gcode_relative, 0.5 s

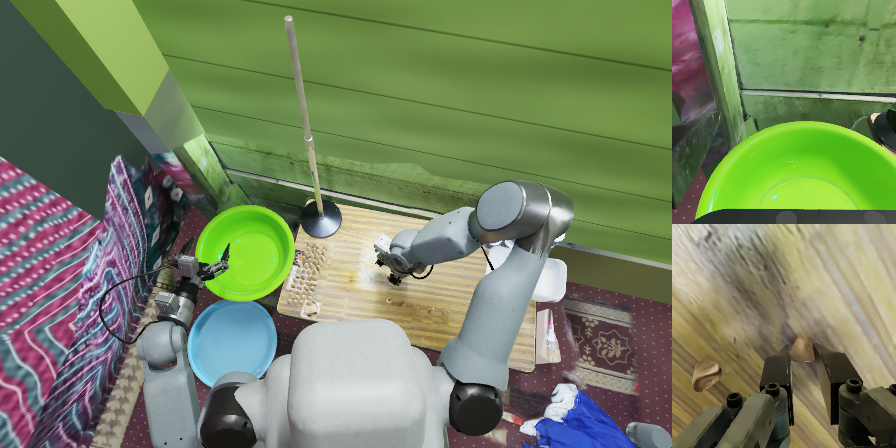R 319 -186 13, -4 -4 -100, 72 -69 0, 16. L 418 343 234, 93 -24 -28, -24 -97 2, 101. Camera 40 12 1210, 38 -1 -93, -7 -100 -2

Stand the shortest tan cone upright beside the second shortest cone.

T1 G91 G1 X-0.1 Y0.0 Z28.5 A-0.3 B0.1 C0.0 S11.1
